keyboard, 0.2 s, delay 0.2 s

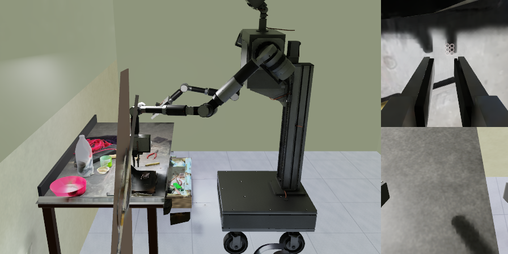R -260 808 2452, -74 67 1, 1 0 100, 82. L -285 843 1737, -2 100 1, -100 -2 -3, 13. Base. Camera 881, 0 34 94, 100 0 0

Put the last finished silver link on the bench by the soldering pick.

L> d8 r4 s8 x1
